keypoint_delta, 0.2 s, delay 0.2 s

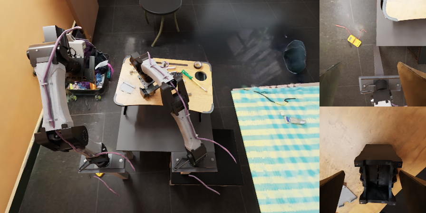R -51 843 568, 25 94 22, 51 6 -86, 86. L -310 590 427, 1 89 45, 100 -1 -1, 87. Camera 892, 2 89 46, 100 -2 0

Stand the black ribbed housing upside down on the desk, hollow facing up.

R503518502504506495510495488 L500500500500500500500500500
